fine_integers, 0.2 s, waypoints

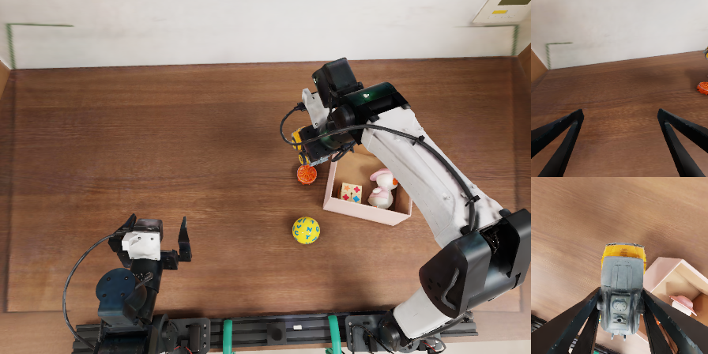R 380 -92 171, 23 19 -96, 38 -92 -9, 50. L 226 241 158, 95 -3 -30, -6 -99 -10, 99. Camera 69 26 794, 36 -1 -93, -3 -100 0
37990,-9228,17076,-29185,-5584,-3900,5012,22603,24118,15793,-24963,1707,-18264,9925

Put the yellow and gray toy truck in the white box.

36179,-17706,19739,-30049,528,-4915,3177,22604,24118,15820,-24955,1706,-18274,9924
